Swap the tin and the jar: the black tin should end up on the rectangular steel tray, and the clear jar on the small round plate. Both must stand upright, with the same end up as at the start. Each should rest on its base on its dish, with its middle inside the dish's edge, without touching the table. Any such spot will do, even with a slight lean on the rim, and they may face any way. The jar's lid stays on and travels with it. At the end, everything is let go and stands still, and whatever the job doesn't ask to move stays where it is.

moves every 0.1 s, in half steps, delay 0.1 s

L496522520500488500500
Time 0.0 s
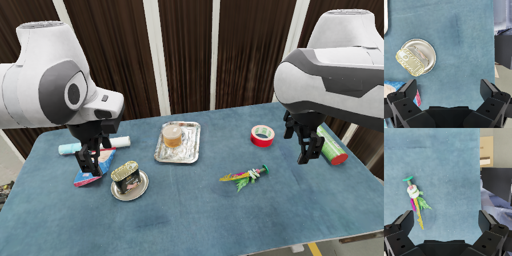C542 R564612349501600498508498400085e569525232 L438611341499600500502500400085e443526223

L492544539500476500500
L492562551500468500500
L490582560497462500500
L488596565494460500500
L488592562493462498500
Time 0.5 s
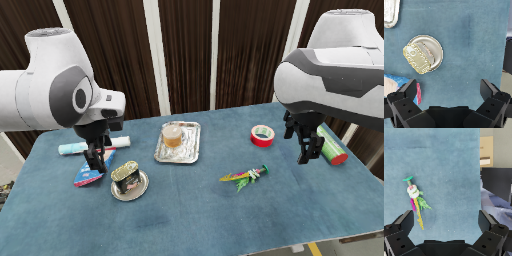C542 R564612349501600498508498400085e569525232 L437616347499600503516503401085e444524229

L490594563494460497500
L489590566494458497500
L491582565496460496500
L492584566496460496500
L492584566496460496500
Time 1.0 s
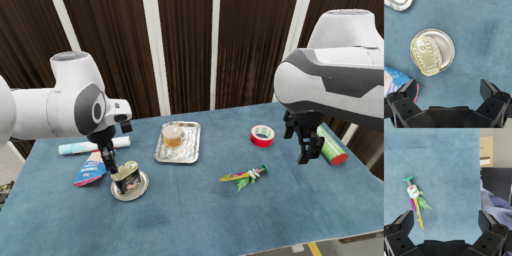C542 R564612349501600498508498400085e569525232 L435630357498600502538503408085e444519247

L493582561494462497500
L495564548494472497500
L496558541497476497500
L497552535497478497500
L496548531499478499500
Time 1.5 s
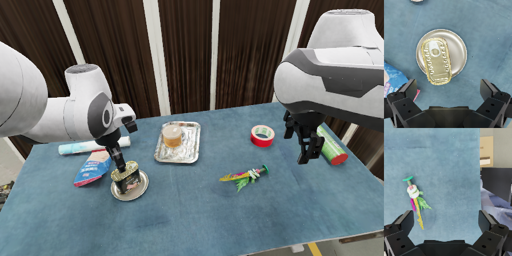C542 R564612349501600498508498400085e569525232 L434641364499600501555501416085e443518263

L497544527499480499500
L496540525499484499500
L496536522499486499500
L496534520499488499500
L496532520499488499500
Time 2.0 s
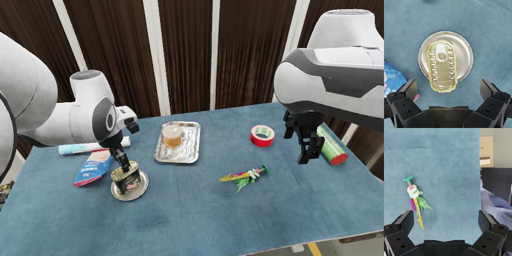C542 R564612349501600498508498400085e569525232 L434647368499600501563501422085e442518270

L496532520497488500500
L496530517497490500500
L496526517497492500500
L496522514
L495518512
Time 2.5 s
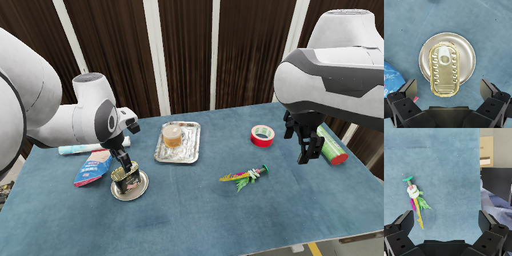C542 R564612349501600498508498400085e569525232 L434649369500600500566501425085e442519273

L495516510
L495514510
L495514507
L497510506
L498506504
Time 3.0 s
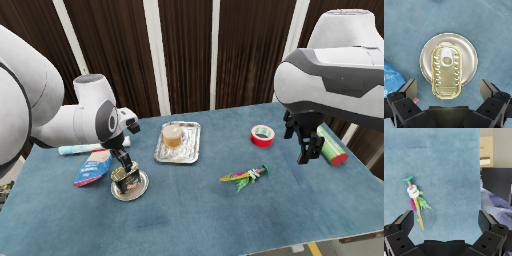C542 R564612349501600498508498400085e569525232 L434651370500600500567500426085e441519275

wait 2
L499496499
L497496497
L499498496
L499498496
L499498496
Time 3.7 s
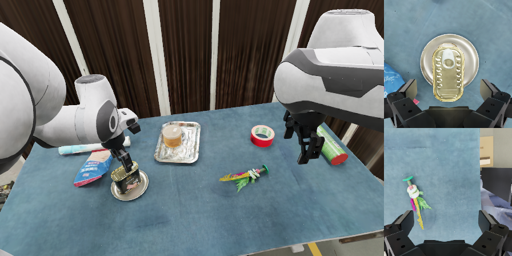C542 R564612349501600498508498400085e569525232 L434652371500600500567500426085e441519277

L499498496
L499498496
L499498496
L500516497
L500532497
L500544497501502499500
L500542497
L500544497
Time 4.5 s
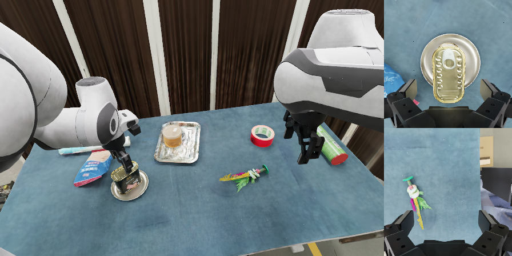C542 R564612349501600498508498400085e569525232 L434654371499600500567501426085e441520278

L500540500
L499536501
L499534501
L497534500
L497534500
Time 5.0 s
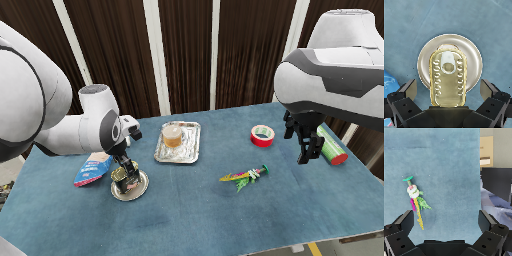C542 R564612349501600498508498400085e569525232 L434659371500600500567501426085e440521282

L497532500
L496528498
L496522498
L496516498
L496512498
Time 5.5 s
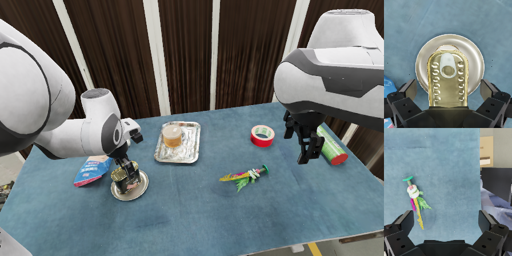C542 R564612349501600498508498400085e569525232 L434662371500600500567500426085e440521284

L496510498
L496510498
L496508498
L499506499
hold
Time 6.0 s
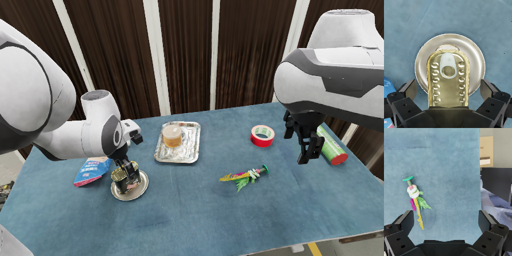C542 R564612349501600498508498400085e569525232 L434663371500600500567500426085e439522285

hold
hold
hold
L500498500500502500460
L500498500500502500460
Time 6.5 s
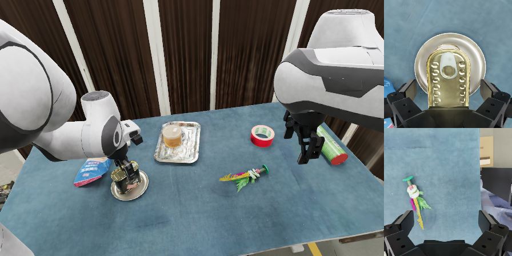C542 R564612349501600498508498400085e569525232 L434664370500600500567500426084e439522286

L500498500500502500460
L500498500500502500460
L501498501500500500460
L503498500500500500460
L503498500500500500460
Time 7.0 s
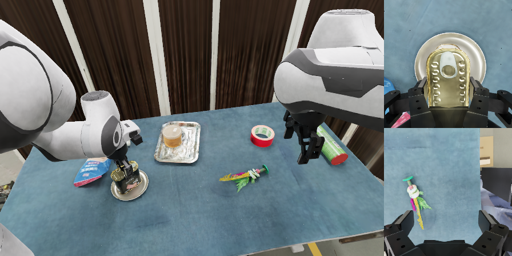C542 R564612349501600498508498400085e569525232 L434663370500600500566500425050e439522285

L503498500500500500460
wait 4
L503450500500504500490
L503404503500510500490
L517366522500522500490
L529338544501532501490
L528366540503524500490
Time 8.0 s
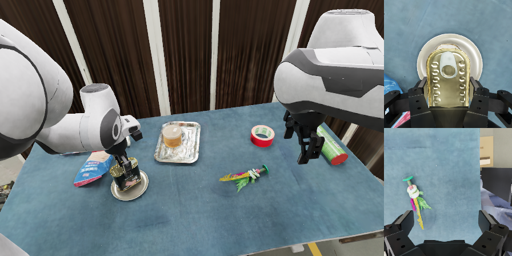C542 R564612349501600498508498400085e569525232 L434656372499600499561500421050e440521282

L540406550501522499490
L548448556500522497490
L554472569497526497490
L546484560497520497490
L549492572496520498490
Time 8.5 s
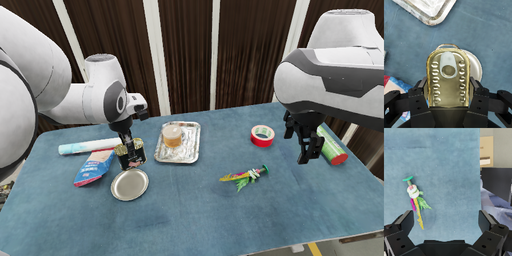C542 R564612349501600498508498400085e569525232 L441641381499600502547503412050e442519277

L550496579496522498490
L553496589496526498490
L544494576496522498490
L548492580496522498490
L550492582496524498490
